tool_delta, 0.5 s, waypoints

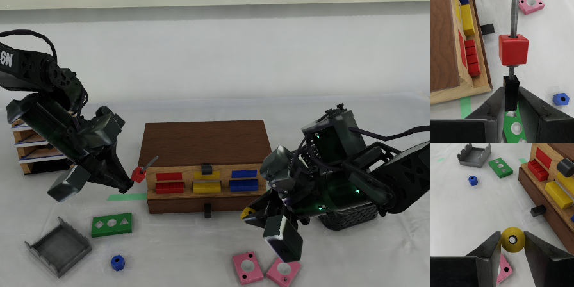R 60 447 374, -76 61 22, 31 4 95, 23. L -169 444 447, 63 76 -11, -18 0 -98, 12. Camera 561, 0 62 78, 100 0 0

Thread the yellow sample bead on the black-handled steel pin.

R621506546505533500497 L500500500500500500488
